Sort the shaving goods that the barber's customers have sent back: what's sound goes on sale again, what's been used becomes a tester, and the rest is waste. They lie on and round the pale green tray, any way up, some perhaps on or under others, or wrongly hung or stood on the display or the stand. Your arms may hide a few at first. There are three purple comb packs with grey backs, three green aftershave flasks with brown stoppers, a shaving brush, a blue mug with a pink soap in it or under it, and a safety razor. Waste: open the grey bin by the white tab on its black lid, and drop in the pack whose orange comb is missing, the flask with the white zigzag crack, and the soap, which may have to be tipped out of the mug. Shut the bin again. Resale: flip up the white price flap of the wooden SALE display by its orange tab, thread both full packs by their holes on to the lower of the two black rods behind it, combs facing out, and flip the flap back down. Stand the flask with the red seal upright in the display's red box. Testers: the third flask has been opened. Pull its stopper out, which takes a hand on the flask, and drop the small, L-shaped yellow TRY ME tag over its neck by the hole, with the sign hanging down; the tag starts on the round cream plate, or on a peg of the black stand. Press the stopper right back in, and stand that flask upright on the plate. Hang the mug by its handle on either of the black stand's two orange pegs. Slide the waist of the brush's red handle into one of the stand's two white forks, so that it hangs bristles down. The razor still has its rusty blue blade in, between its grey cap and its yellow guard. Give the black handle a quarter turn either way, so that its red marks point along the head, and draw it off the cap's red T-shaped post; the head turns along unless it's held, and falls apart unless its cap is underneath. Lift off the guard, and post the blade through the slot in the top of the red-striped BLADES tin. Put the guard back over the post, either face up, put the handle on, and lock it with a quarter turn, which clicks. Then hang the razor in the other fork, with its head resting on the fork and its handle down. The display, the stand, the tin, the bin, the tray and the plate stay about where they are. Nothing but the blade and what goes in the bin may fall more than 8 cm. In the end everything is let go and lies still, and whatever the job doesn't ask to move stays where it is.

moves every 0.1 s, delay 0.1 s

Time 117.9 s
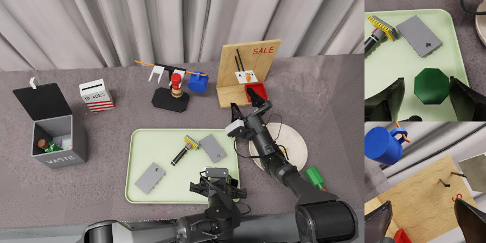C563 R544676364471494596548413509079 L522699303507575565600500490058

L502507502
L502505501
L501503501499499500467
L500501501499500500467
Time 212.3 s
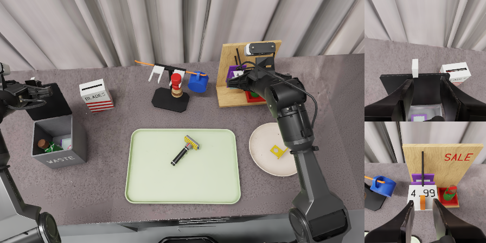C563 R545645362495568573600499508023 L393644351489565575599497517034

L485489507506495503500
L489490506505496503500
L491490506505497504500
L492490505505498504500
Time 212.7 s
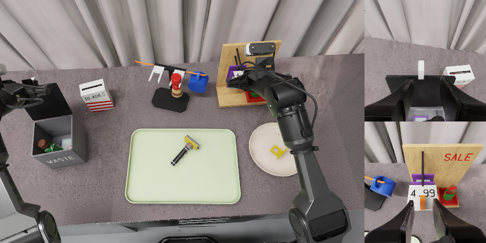C563 R545645362495568573600499508023 L391644351487565575598496520034

L493490505505498504500
L493490506505498504500
L494491505504499503500
L496494503503499502500
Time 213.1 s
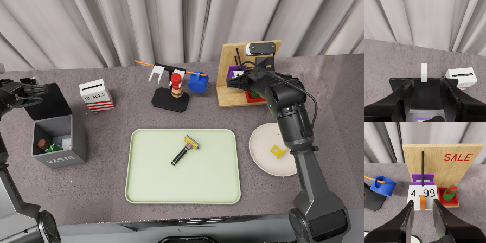C563 R545645362495568573600499508023 L389642352484562577598498521034

L498497502
L499499501
hold
hold
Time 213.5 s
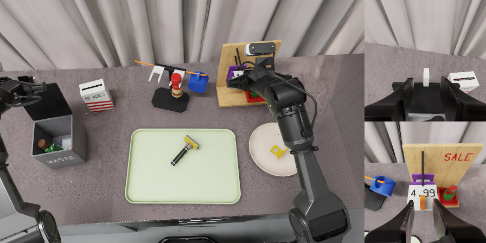C563 R545645362495569573600499508023 L389641353483561577598499522034

hold
L499506508501500500495
L498510517501500500495
L497515522500500500495
L498517522499501500495
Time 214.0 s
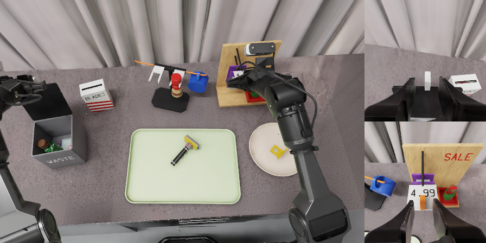C563 R545645362495569573600499508023 L388642356483560578598499522029

L500513517500501500495
L500507513
L501504510
L502505508
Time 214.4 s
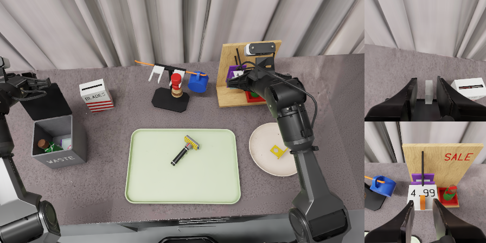C563 R545645362495569573600499508023 L386648361483561577598499522024

L502504506
L502504506
L502504506
L503504506
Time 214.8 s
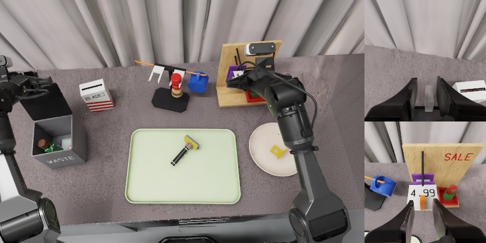C563 R545645362495569573600499508023 L386649364483561578598499522024

L503503504
L503501502
L502499500
L502498499500500500495
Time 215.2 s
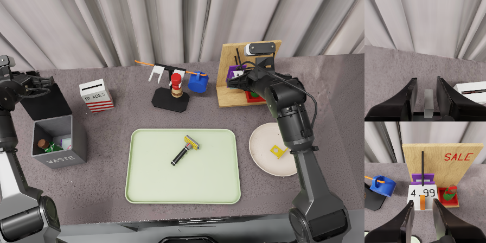C563 R545645362495569573600499508023 L386651365483561578598499522024

L503498499500500500495
L503497499500500500495
L503497499500500499495
L502497499500500499495
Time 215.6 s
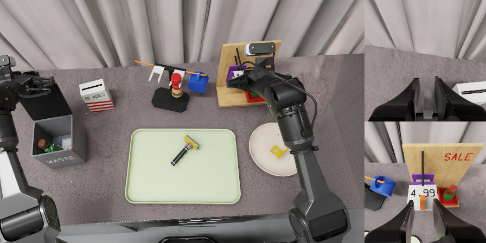C563 R545645362495569573600499508023 L386651365483561577598499522017

L501498498500500500495
L501500498499501500495
L501501498499501500495
L501501499499501500495
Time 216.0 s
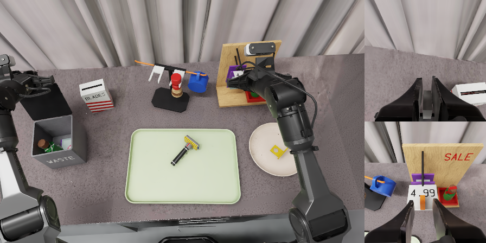C563 R545645362495569573600499508023 L386651365483561578598499522010

L500500499500500500495
L500500499500500500495
L500500499500500500495
L500500499500500500509
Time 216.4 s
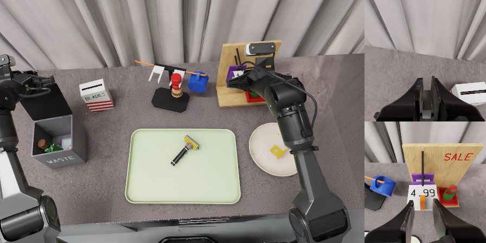C563 R545645362495569573600499508023 L386651365483561578598499522010

hold
hold
hold
R500503503 L501494493508500501500
R500506506 L502487487516501503500
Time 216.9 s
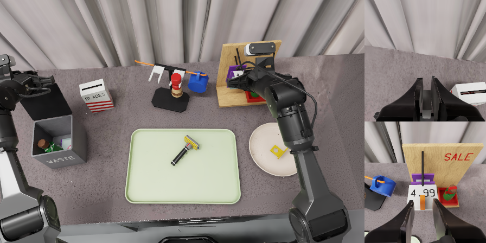C563 R545646362495569572600499508023 L386650365483559579598499522010

R500508508 L504488477515501502500
R499508510 L505492471512500502500
R498508511 L506495467507500501500
R498508511 L506497466504500500500
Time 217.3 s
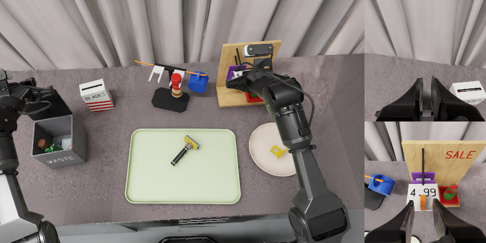C563 R544648363495569572600498508023 L388647357482549586598499521010

R499508511 L506501467
R499507512501501501500 L505504467
R499504511503501502500 L505507468
R499502509505501502500 L505509469
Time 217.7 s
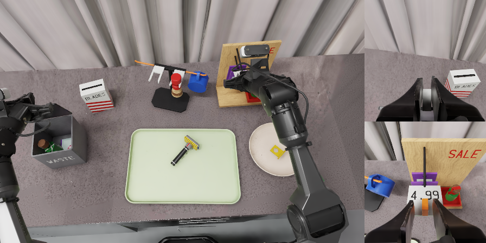C563 R543651365495570571600499509023 L391648344482547586598499521010

R500500505508500501500 L505513471
R501498502511500501500 L505516472
R501493500513500501500 L504519474
R500491499514500501500 L503521476
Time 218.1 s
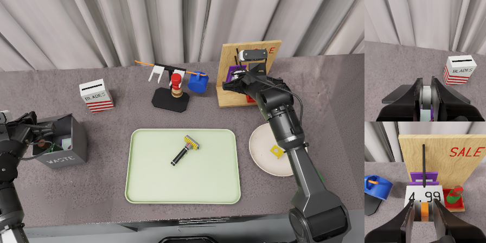C563 R544655366495566575600499508023 L393652332482547586598499521010

R500491499514500501500 L502524480501501500500
R499492500514500501500 L502527482
R499494500513499501500 L501530485
R499495500513499501500 L500534486
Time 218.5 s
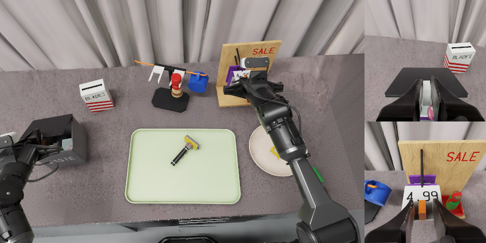C563 R544656366495557582600499507023 L395659322482546587598500521010

R498498499511499501500 L499536490500499498500
R498500499510499501500 L499538492
R498502500507499501500 L498534496498499497500
R499504502505499501500 L498532499498500496500
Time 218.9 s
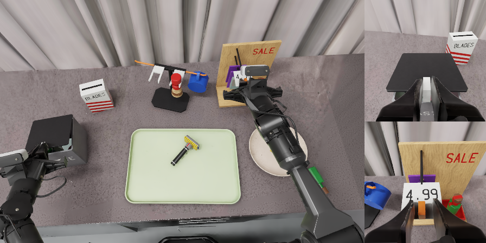C563 R545658365495550587600499506023 L396669317480544588598501521010

R499504504503499500500 L498531501497500496500
R499504505 L498533502496500495500
R498503506 L498527503496500495500
R498505507 L498519504497500495500
